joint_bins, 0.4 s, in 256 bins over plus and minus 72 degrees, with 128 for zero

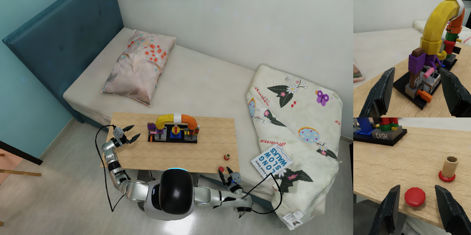R joints 6 -92 83 10 109 -82 43, 177 -289 136, 89 39 -23, 39 -92 -6, 47. L joints -18 27 31 19 -23 8 -77, 329 221 264, 67 -74 0, -74 -67 0, 61. Camera -105 -14 1226, 48 1 -87, 6 -100 2

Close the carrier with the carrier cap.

141 137 116 137 120 127 122 155 128 128 128 128 128 128 128 192
